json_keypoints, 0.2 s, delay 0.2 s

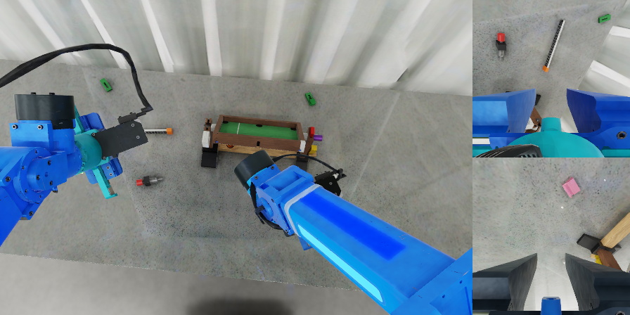R 295 -117 114, 23 -30 -93, 92 38 11, 35. L 370 247 233, 54 -1 -84, 78 37 50, 37. Camera 138 -2 750, 38 2 -92, 4 -100 0
{"right": {"points": [267.1, -81.2, 224.9, 269.3, -127.6, 110.8, 320.1, -106.8, 116.7]}, "left": {"points": [304.8, 248.5, 333.3, 392.1, 257.4, 246.7, 347.9, 236.4, 218.4]}}

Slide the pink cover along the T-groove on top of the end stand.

{"right": {"points": [289.7, -63.6, 194.8, 267.3, -73.6, 74.0, 322.3, -85.0, 77.9]}, "left": {"points": [305.6, 250.4, 335.8, 392.3, 261.2, 248.8, 347.8, 239.7, 220.4]}}
